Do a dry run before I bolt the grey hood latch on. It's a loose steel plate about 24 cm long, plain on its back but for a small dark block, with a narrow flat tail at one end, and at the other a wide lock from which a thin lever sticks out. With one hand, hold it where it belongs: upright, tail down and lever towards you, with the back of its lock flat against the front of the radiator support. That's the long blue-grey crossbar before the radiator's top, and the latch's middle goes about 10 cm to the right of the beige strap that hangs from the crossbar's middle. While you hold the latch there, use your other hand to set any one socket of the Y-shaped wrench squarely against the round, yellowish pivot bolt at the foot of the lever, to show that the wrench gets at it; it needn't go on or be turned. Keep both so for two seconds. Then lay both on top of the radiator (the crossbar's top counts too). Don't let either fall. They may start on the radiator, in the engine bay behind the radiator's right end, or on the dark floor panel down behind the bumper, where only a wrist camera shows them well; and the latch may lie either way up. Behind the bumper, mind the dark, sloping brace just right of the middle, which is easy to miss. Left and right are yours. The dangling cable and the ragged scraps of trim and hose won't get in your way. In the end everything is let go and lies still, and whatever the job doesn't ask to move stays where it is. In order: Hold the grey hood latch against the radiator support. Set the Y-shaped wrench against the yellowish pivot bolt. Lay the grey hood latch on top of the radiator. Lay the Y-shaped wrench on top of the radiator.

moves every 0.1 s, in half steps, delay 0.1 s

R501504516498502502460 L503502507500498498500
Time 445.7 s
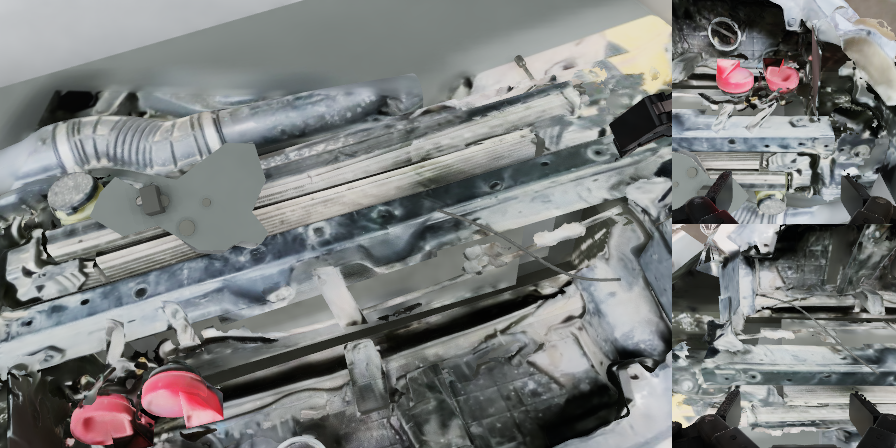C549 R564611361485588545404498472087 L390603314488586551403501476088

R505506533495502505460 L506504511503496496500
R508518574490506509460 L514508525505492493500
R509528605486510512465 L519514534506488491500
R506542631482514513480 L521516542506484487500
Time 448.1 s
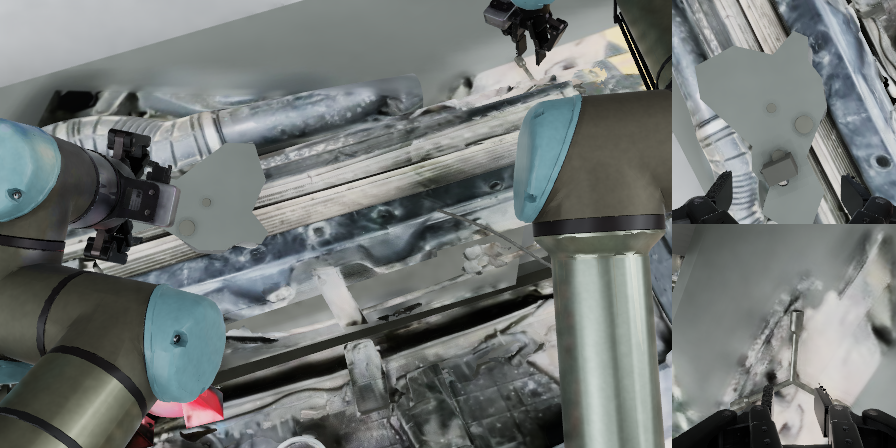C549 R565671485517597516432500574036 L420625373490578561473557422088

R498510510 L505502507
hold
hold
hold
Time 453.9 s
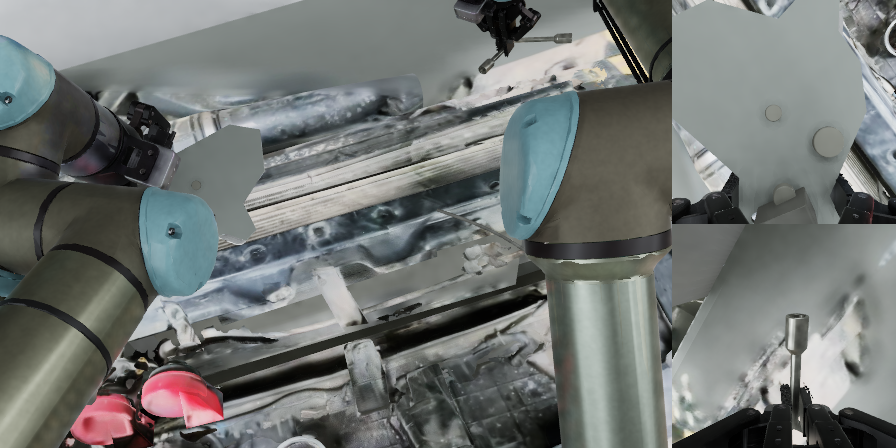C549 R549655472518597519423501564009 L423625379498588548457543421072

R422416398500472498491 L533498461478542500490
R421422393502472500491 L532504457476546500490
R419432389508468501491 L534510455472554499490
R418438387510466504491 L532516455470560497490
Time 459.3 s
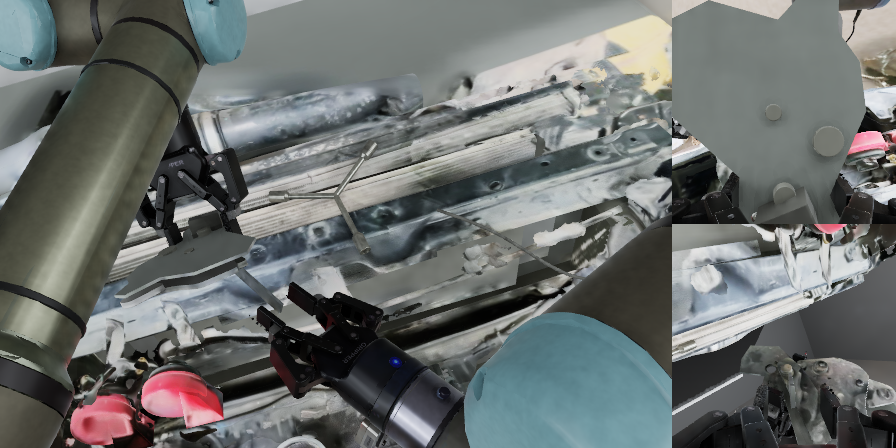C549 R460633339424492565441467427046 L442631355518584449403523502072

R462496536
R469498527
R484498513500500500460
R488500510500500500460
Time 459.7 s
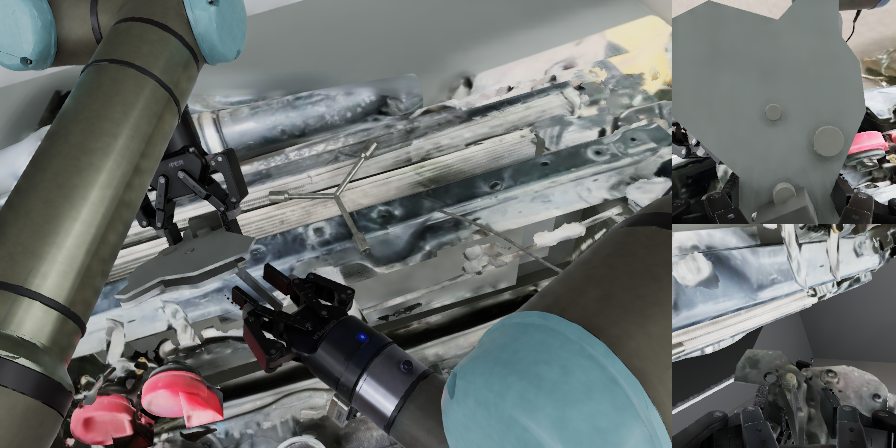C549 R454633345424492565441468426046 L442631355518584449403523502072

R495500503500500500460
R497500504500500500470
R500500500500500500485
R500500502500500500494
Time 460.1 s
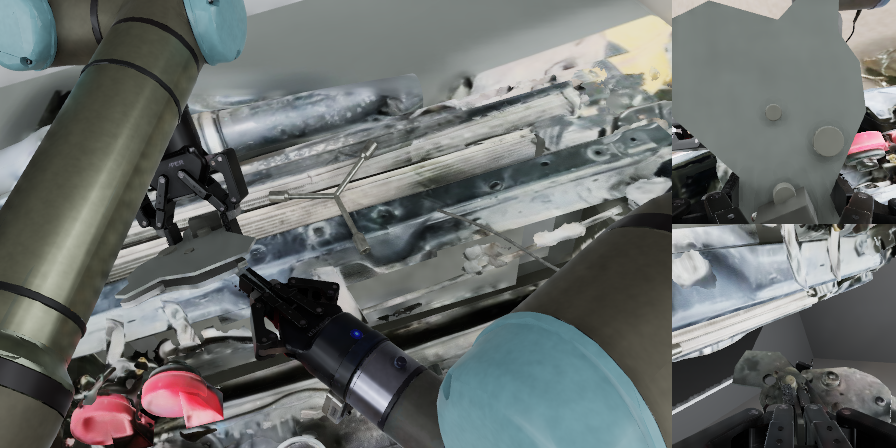C549 R453633346424492565441468426006 L442631355518584449403523502072

R500500502500500500495
R500500502500500500495
R500500502500500500495
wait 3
L500500500500500500515
L500500500500500500515
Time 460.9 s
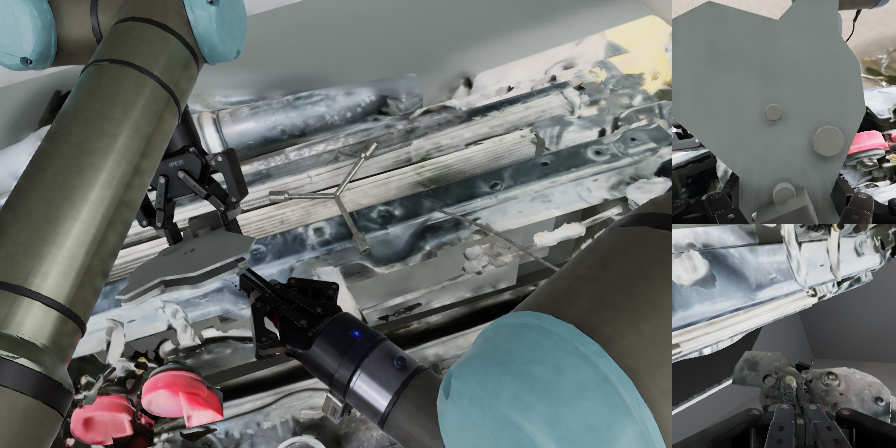C549 R453633346424492564441468426004 L442631355518584449403523502072

L500500498500500500515
L500500500500500500510
hold
hold
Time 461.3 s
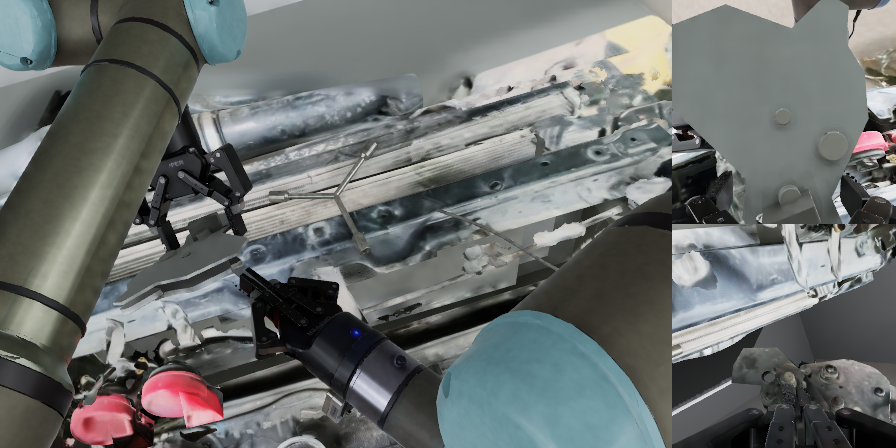C549 R453633346424492565441468426005 L442631355518584449403523502087

hold
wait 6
L499492506
L496482512
R503498494498500500495 L494462525500502500500
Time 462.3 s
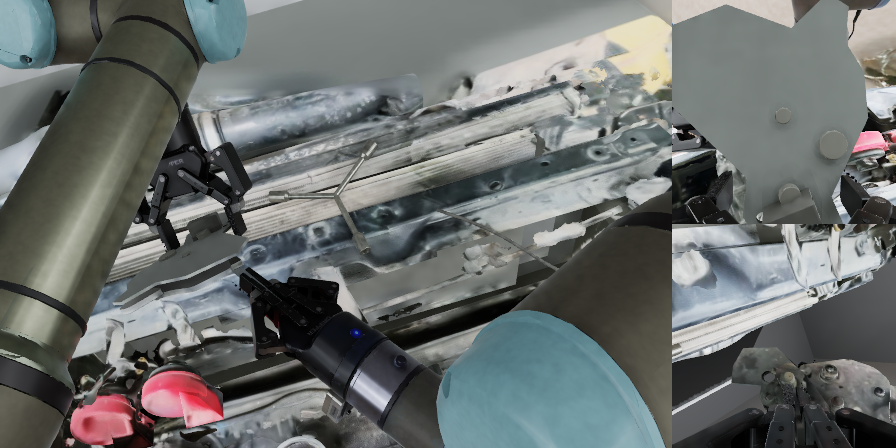C549 R453633346424492565441468426005 L442630355518584449403523502087

R506498491496498499495 L490448535502504498500
R524494465488494500495 L503454541513524494500
R538490445482488501495 L517468541522540489500
R560496423470488499495 L541488543533566487500
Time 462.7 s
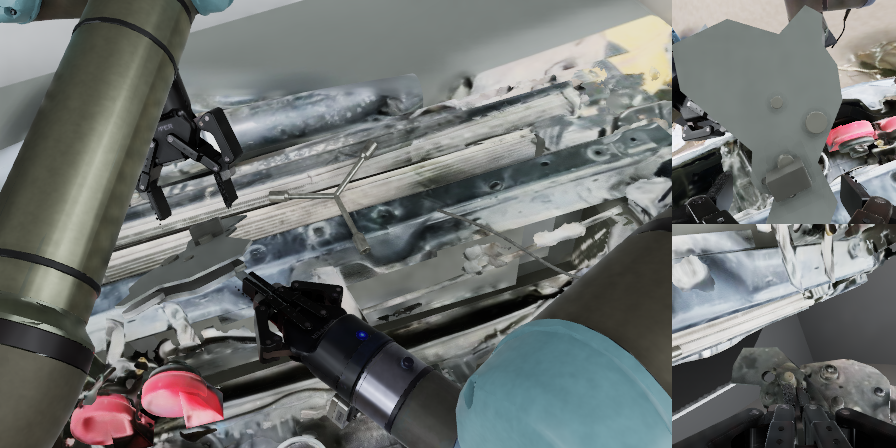C549 R455632342422494563443464426005 L441622361516586451404525512087

R568510418462488496495 L553496549538576488500
R578534434455494492495 L564510553542588493500
R578552458453500488495 L568512556541592497500
R580574497452510484495 L571522559537592506460
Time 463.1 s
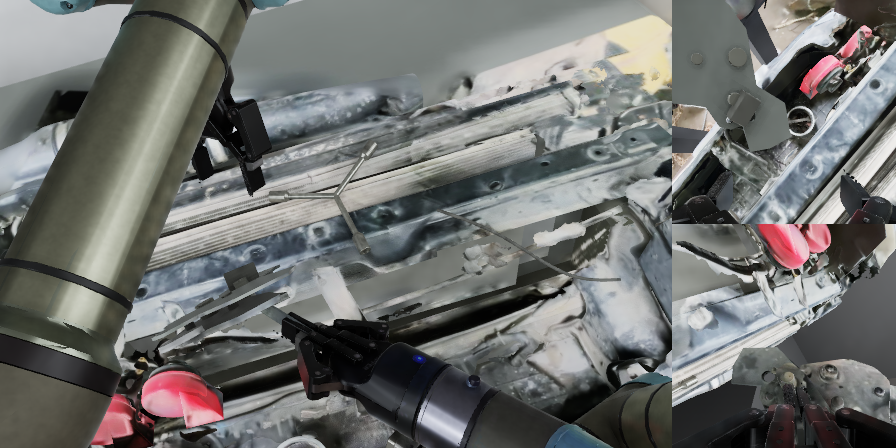C549 R468635329419512557446449434005 L451622371502595469424521561087

R580584517452516482495 L571526559536588512460
R580588542455518480495 L570530554534580516460
R579586548457516481495 L567528548532576517467
R581576550461512481495 L555520536526564516483
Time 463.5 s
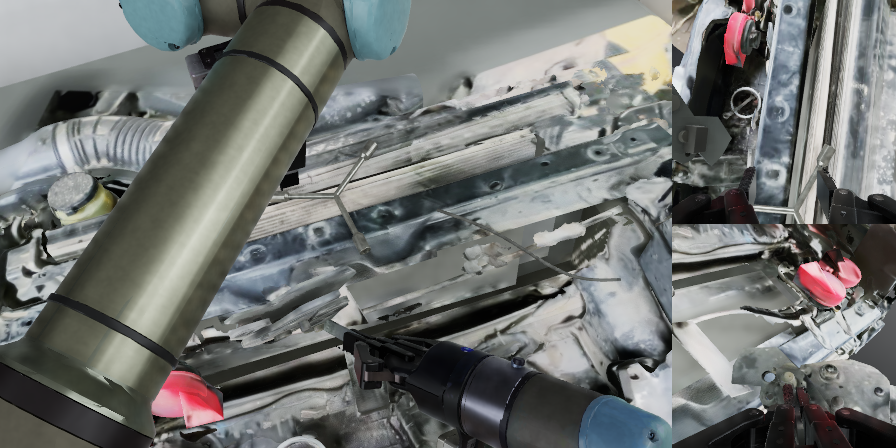C549 R482650333427538557434439456005 L464627381484599496468499595049

R582570546461508481495 L546516526523558518491
R584558542464504486495 L528508515520542513500
R588554541464504488495 L519504509518532513500
R590550533466506494495 L509500508514518511500
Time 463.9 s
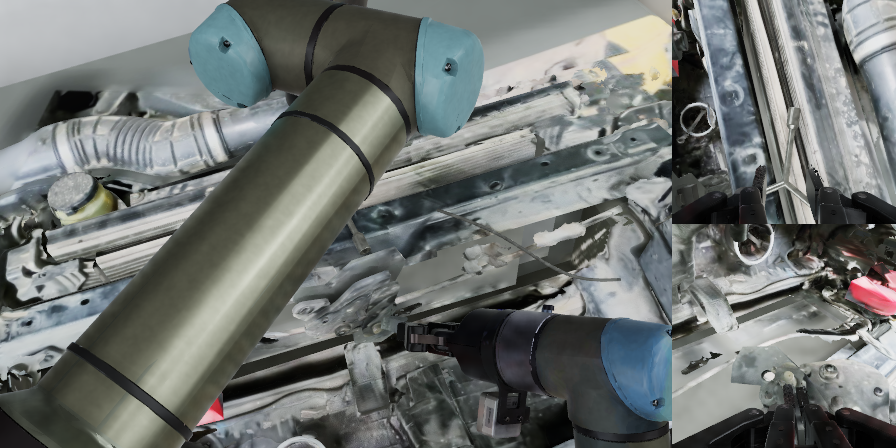C549 R496662341435558550426439474004 L472630386477596515501485599036

R589548525468506497495 L511500506514514513500
R567534513476506500495 L507500505511508508500
R545520508484504501495 L506498503509506506500
R518508501494502501495
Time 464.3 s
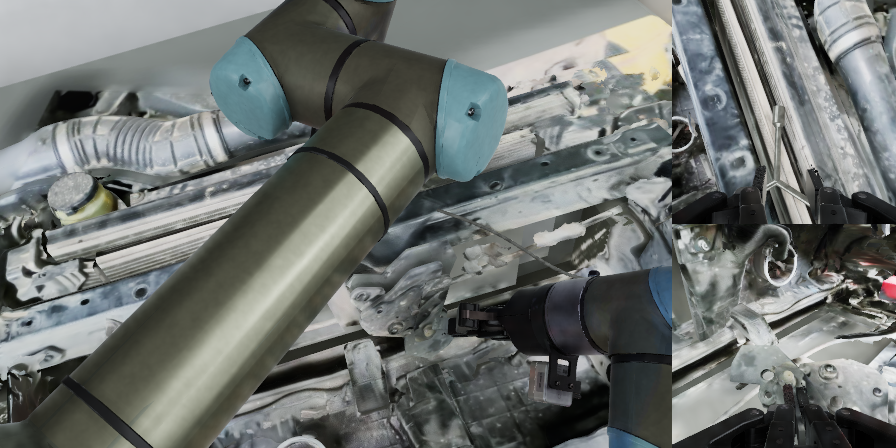C549 R512671346439569539423437489004 L474630387472592526512476596036

R508504501
hold
hold
hold
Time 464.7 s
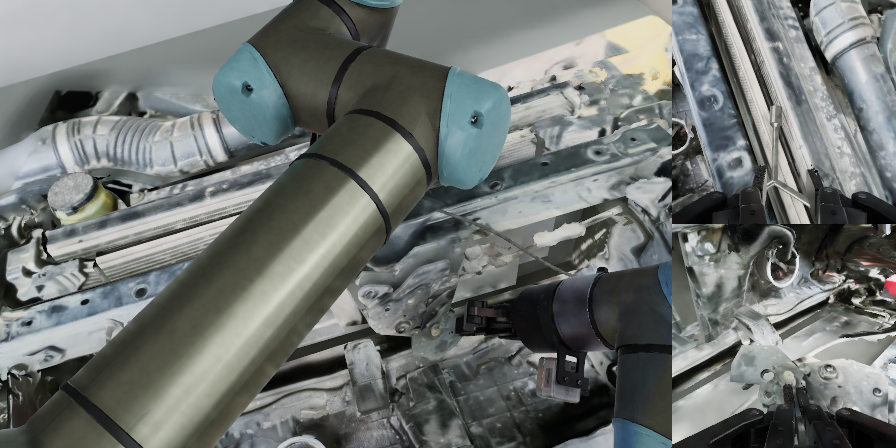C549 R514672346439569538423437491004 L474630388472592528513474596036

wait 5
L498514502
L495526503
L488558508
L484578511498498498500
L484586511
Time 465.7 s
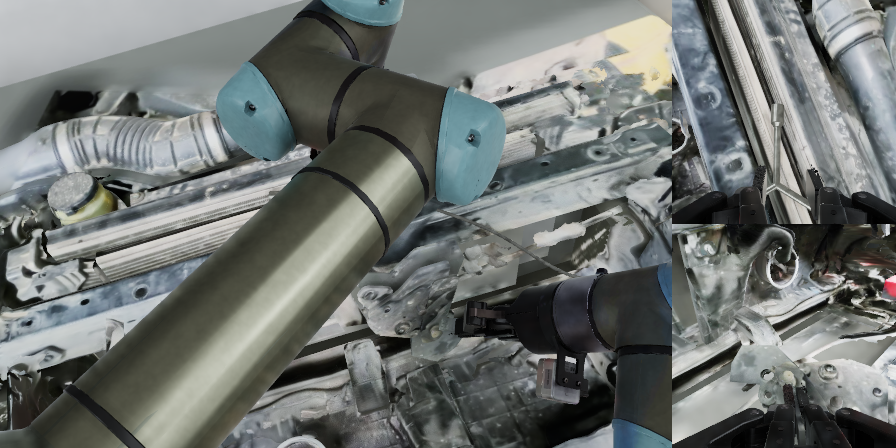C549 R514672346439569538423437492004 L473634388472592529513474596036

L486576510
L488558508
L491544507
L495524505500500500464
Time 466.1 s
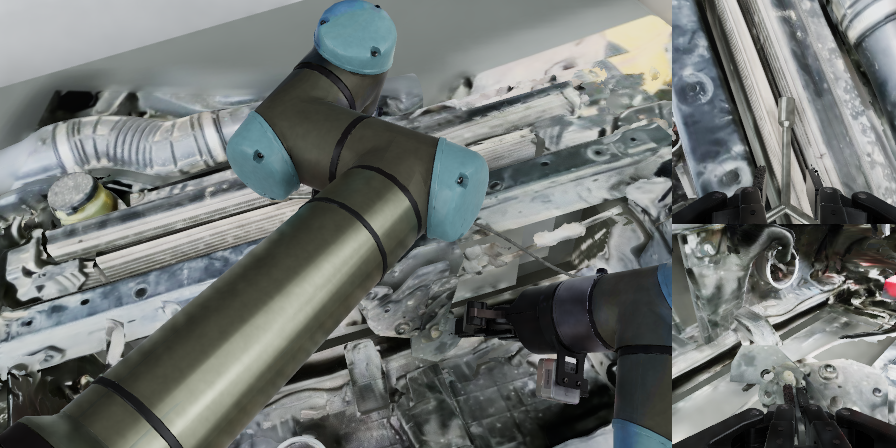C549 R514672346439569538423437492004 L471649390472592528512475596036

L495516503500500500464
L498508502500500500465
L498506502500500502481
L498504500498500502491
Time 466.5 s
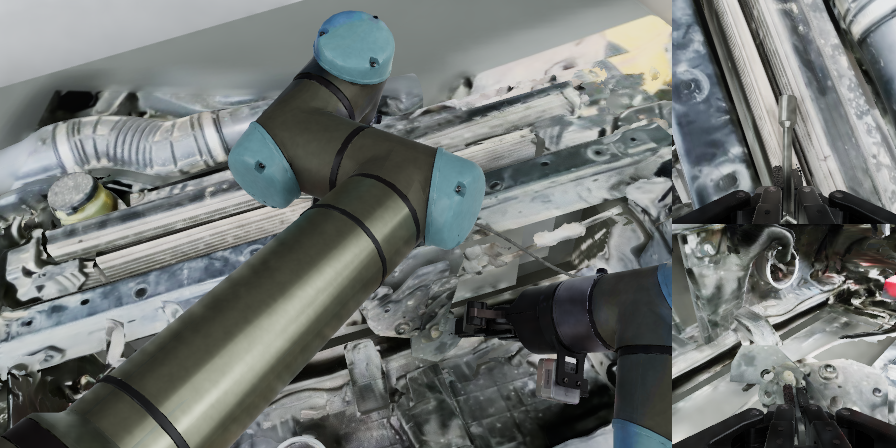C549 R514672346439569538423437492004 L470651390473592528512474596009

L498504500498500502491
L498504500498500500491
L498502500
L500490500
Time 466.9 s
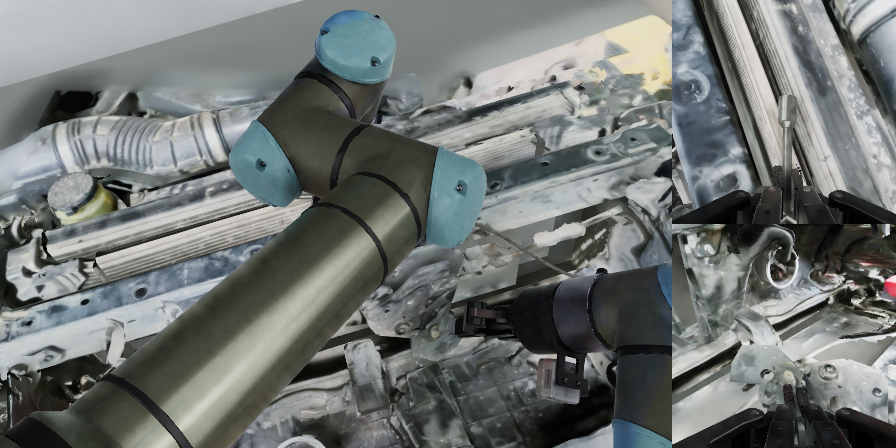C549 R514672346439569538423437492004 L470651390472592528513475596009

L500476500
L502444498
L505418497
L505422497
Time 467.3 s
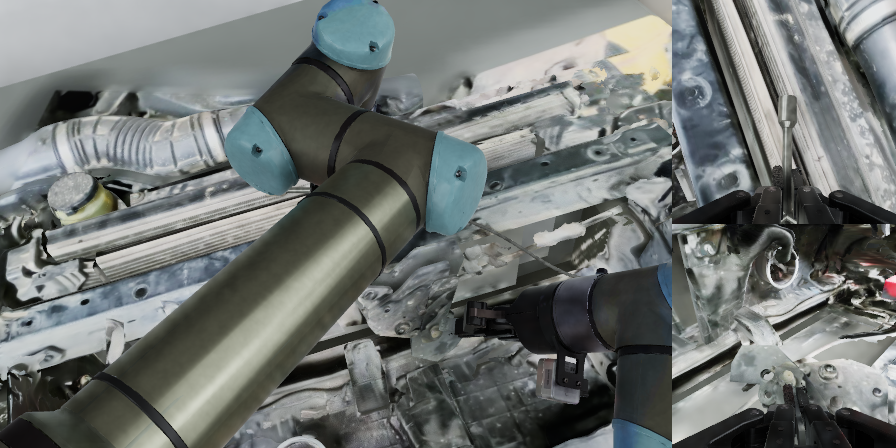C549 R514672346439569538423437492004 L470648390472592527513475596009

L505442497
L502472498
L502484498
L502496500
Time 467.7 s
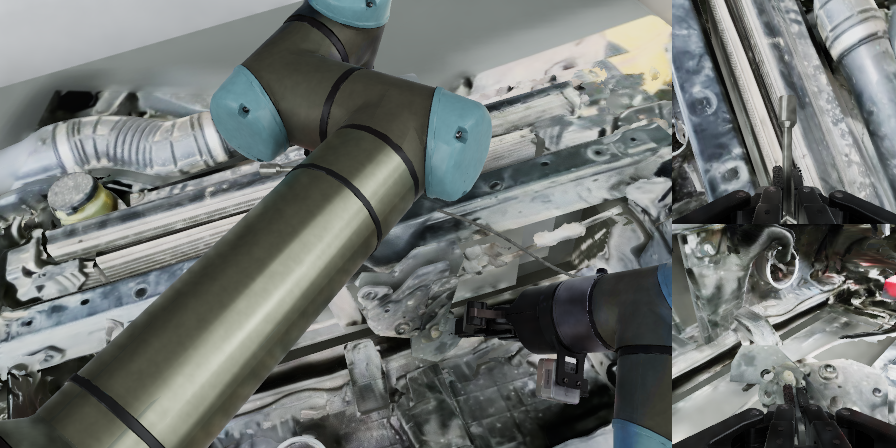C549 R514672346439569538423437492004 L471637390472592527513475596009

L502496500
L500496500
L500496500
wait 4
R500500502 L504496488500506498491
R499500506 L510492475501512496491
R498500512500502502495 L518490442500530488491
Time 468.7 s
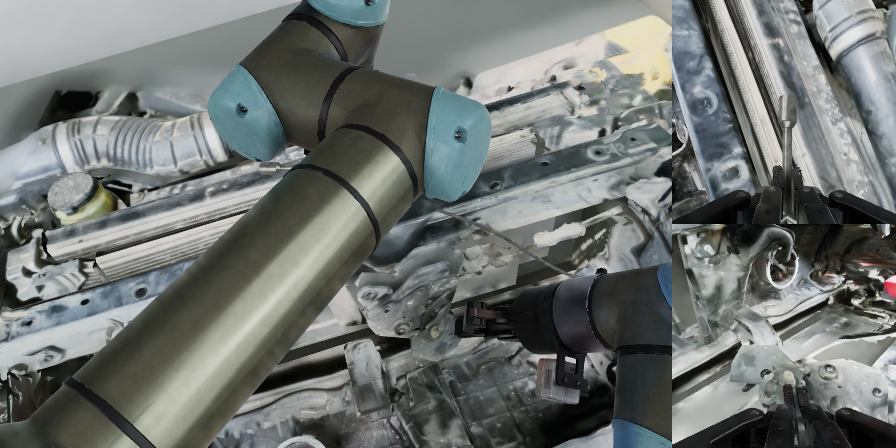C549 R514672346439569538423437492004 L471635389473592528514475596009

R497498518502504502495 L522488418499542484491
R496498524504506503495 L518494390500558478491
R494500523504506503495 L516500379502564474491
R494504523504506503495 L509526376507568469491
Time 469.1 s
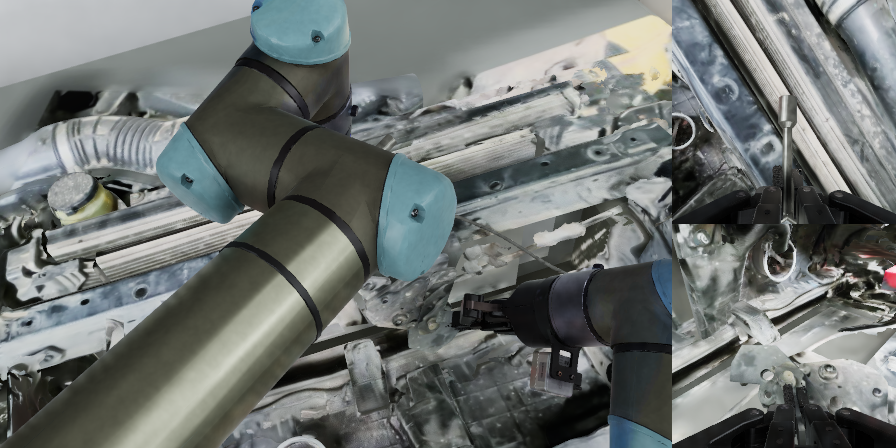C549 R513672349439568540424436493004 L475633376489594532533473590009

R494504525504506503495 L505542385510568465491
R494504525504506503495 L506572402518562463491
R494502523501506504495 L512584415523558461491
R495502519 L525598423529548458491
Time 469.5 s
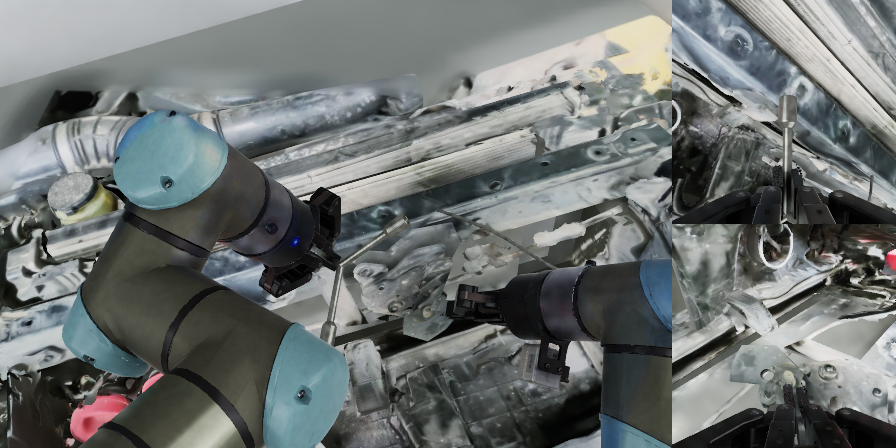C549 R512672354439566544425434494004 L477642352529588537562453563009

R495502515502504502495 L535600425532544457491
R498498512 L547592423534538455491
R501498506 L552584421534534457491
L562566435529526462491
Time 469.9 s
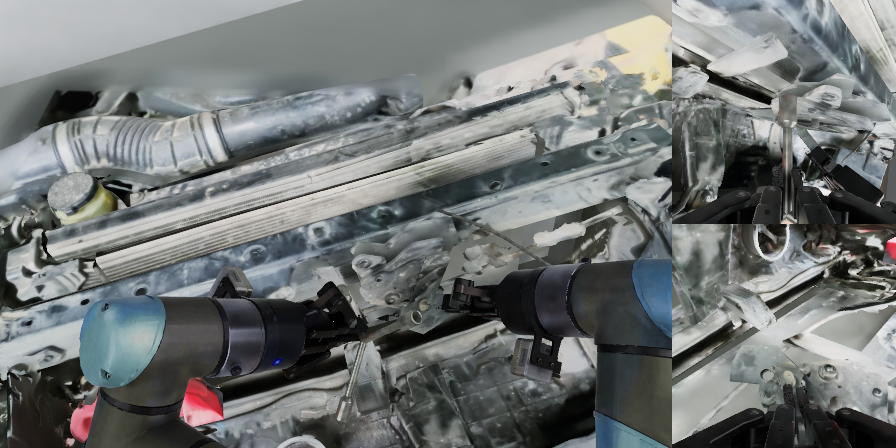C549 R511673357439565545426433496004 L484659339562567541558426533009

L567556448524520465491
L578552485517510472491
L582556510510504475491
L578560533505498483491
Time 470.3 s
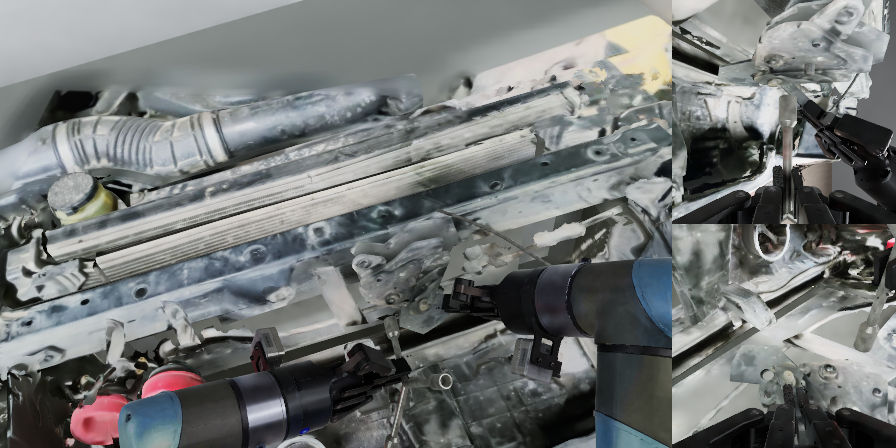C549 R511673357439565545426433496004 L497669332579545541543411515009

L569560536502498486491
L548548528501498492491
L533536520499498494491
L513516508
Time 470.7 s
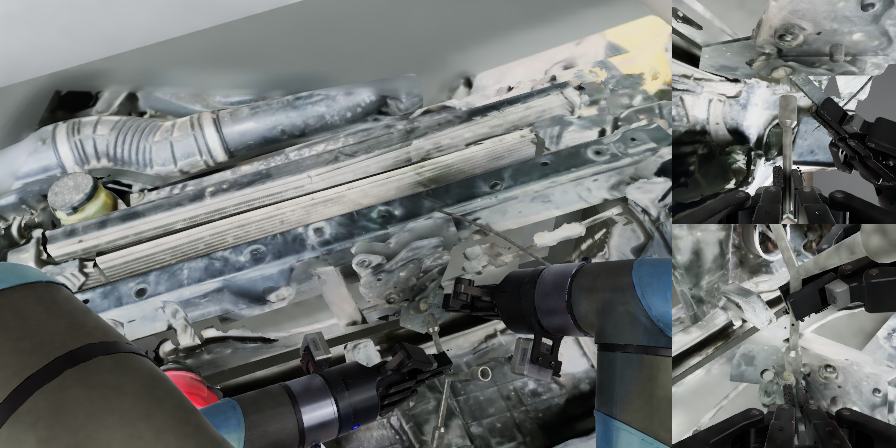C549 R511673357439565546426433496004 L508678337582538543536408514009

L506508503
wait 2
R500502502 L498504502
R499502504 L497504506
R499504508 L496508513502496502491
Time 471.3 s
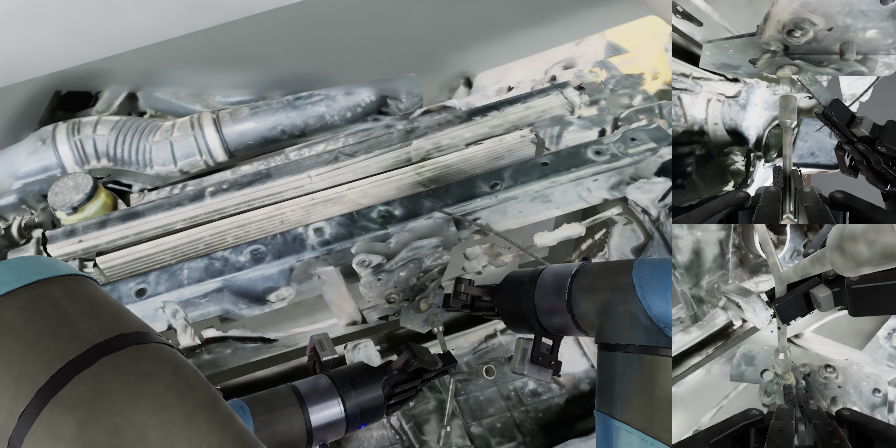C549 R511673357439565546426433496004 L510680338582537543534407514009

R498504510502500500495 L494510521502494502491
R498506514 L492512525502492502491
R498506514502498500495 L492510525502494502491
R496504512 L492508521
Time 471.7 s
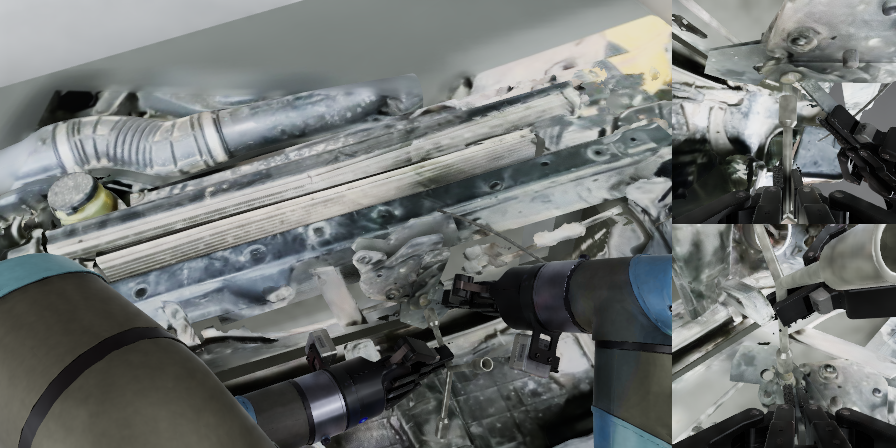C549 R511673359439564546426433495004 L509682342580538546535407515009

R496502512 L495508519
R496500512 L496504513
R496502510 L496504512
R497502506 L497502508
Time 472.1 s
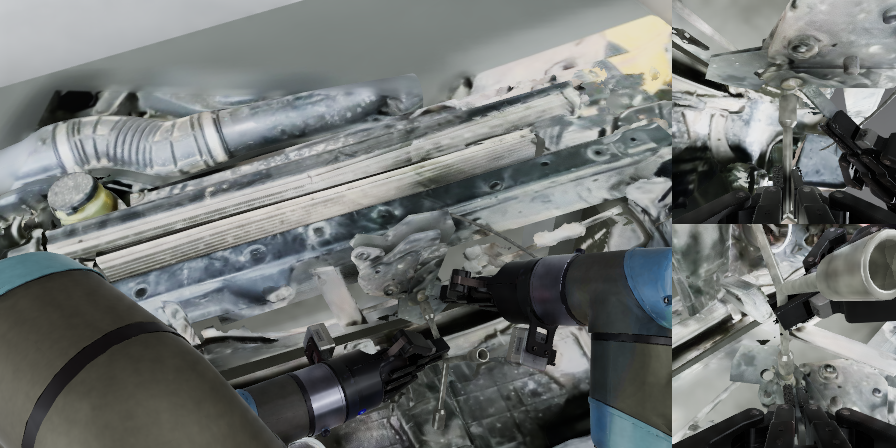C549 R511674361439564546426433494004 L508683345579538548535408515009

R497502504 L497502508
L497502504
hold
hold
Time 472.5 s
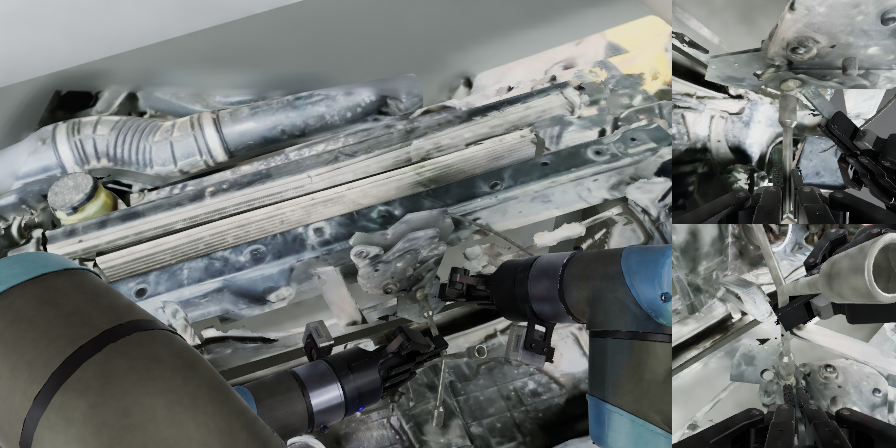C549 R510674362439564546426433494004 L508683346579538548535408515009

hold
R500500502 L498502502500498500491
L497502504
R499500504 L497502508498498500491
R499500506 L496502510
R497500506 L496500512498498500491
R497498506 L496500512
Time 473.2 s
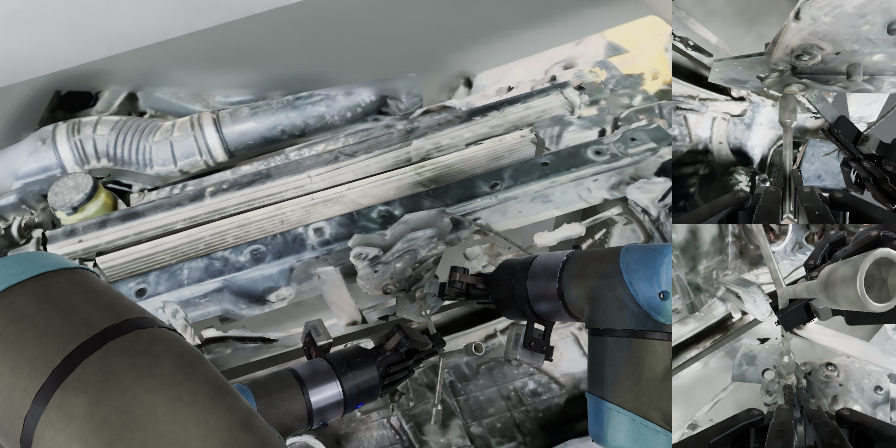C549 R511674363439564546426433494005 L507683348579538548535408516009

R500500500 L500500500
L500500500
R504498487
R502498488
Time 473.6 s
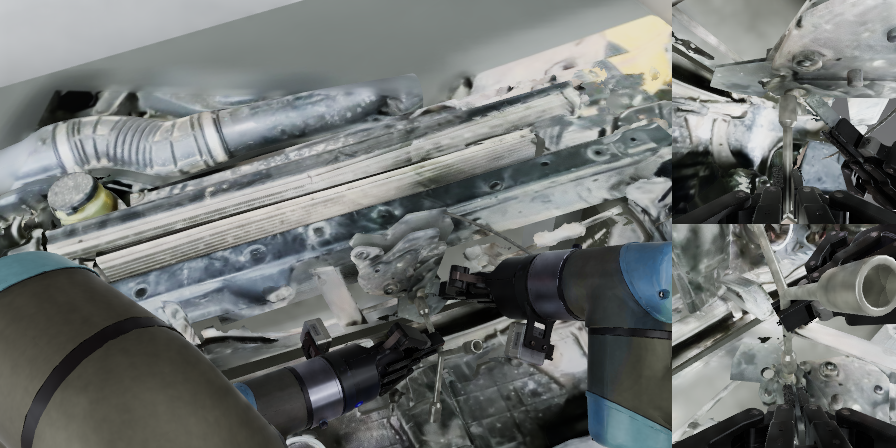C549 R511674363439564546426433494005 L507683348579539548535408516009

R502498490
hold
hold
R498502498
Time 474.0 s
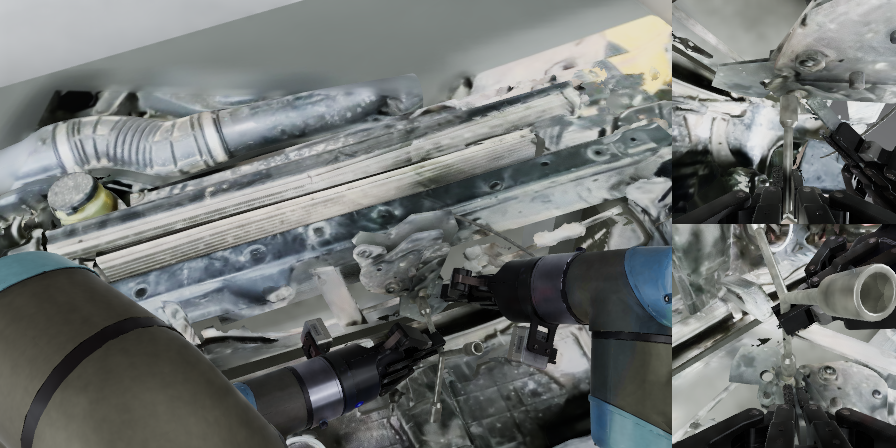C549 R511674362439564546426433494005 L507683348579538548535408516009

R498502500
R496502501
R494502501
R493502503
R497500504
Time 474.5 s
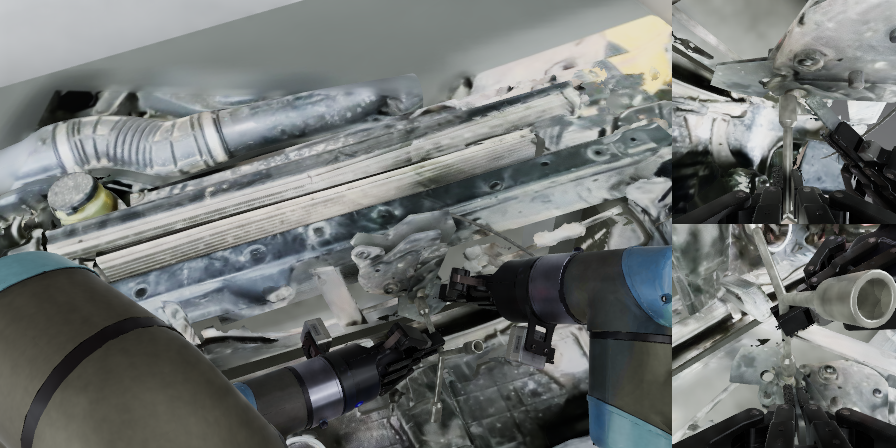C549 R510674362439564546426433494004 L507683348579539548535408516009

R499500504 L500496502
L500496502
R500500502 L500496502
L500496502
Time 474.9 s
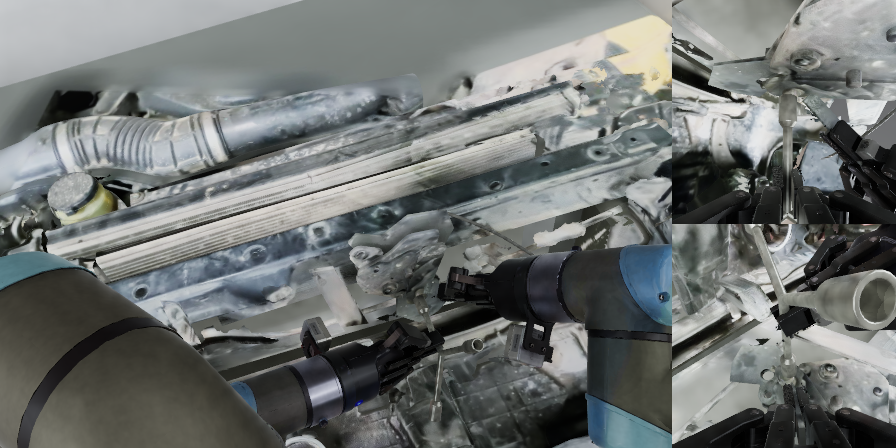C549 R510674362438564546426433494004 L507683348578539549535408516009

hold
hold
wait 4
R500500502498502500495 L500500502
hold
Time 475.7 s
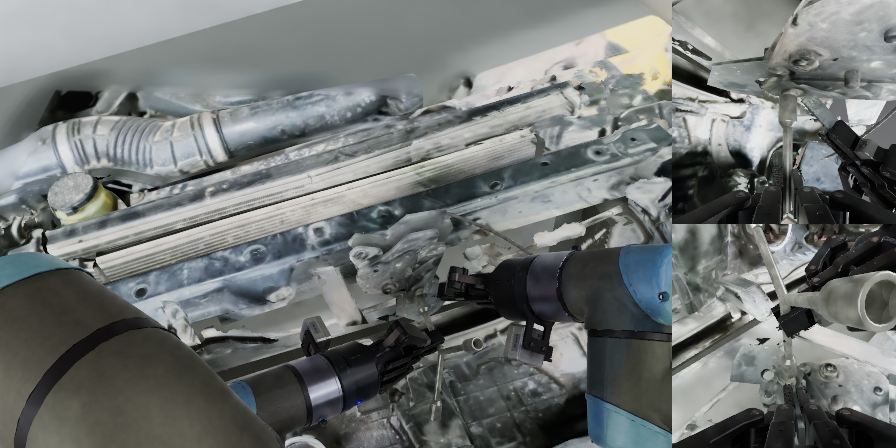C549 R510674363439564546426433494004 L507683348579538549535408516009

R500500500500504500495 L500500502
hold
hold
hold
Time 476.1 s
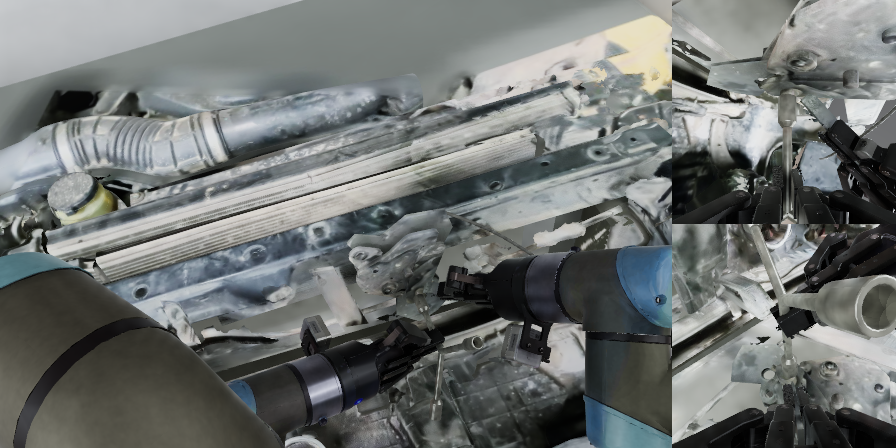C549 R510674363440564547426433496005 L507683349579538548535408516009

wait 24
R501500496 L503500494
R501498492 L505500485
R503496482 L511498461
R506494475 L516496442
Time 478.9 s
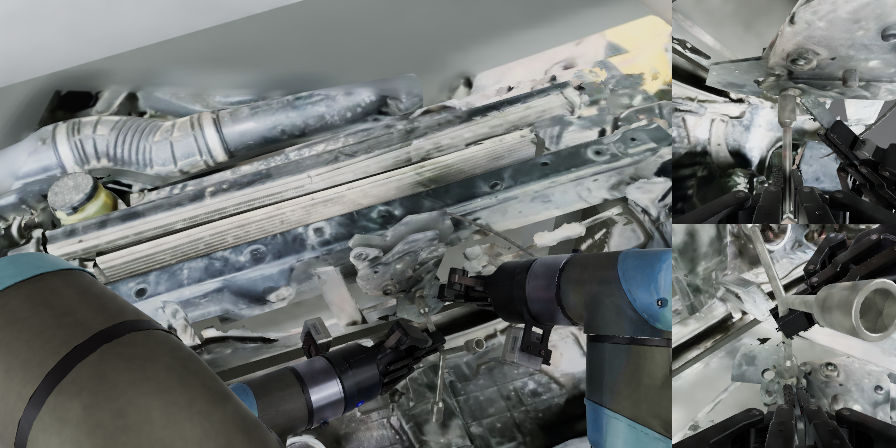C549 R510674362440564547426433496004 L507682347578538549535408516009

R509486469500500498495 L515492423498504502491
R512480467499500496495 L512490419497506504491
R516462462495500491495 L496482412495510507491
R523452457492500487495 L485478410492512511491
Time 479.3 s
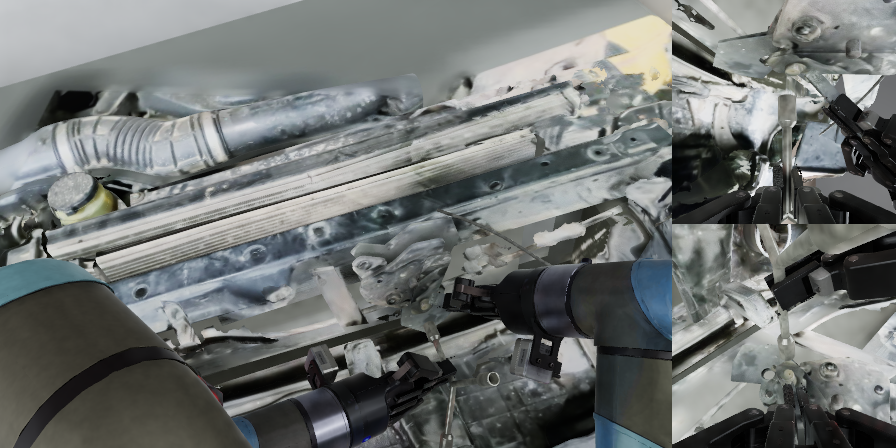C549 R512672357440565547425434496004 L509681336579539547536408516009

R529424462479510490495 L460466437495508515491
R530410465466520496495 L447460463499502518491
R526394488450536506495 L430448519507490521491
R523390508443546511495 L422442554510482524491
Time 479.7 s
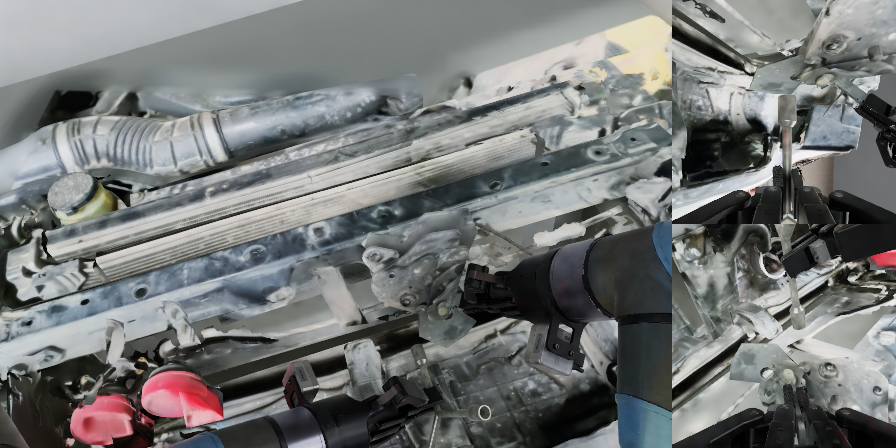C549 R517658348447575539423438514004 L502674324576548544546413517009

R515396541437554516495 L417432585513478529491
R511404557438554518495 L416428591513478531491
R502418575438554520495 L412422587512480537491
R494422582440552520495 L410420578510484540491
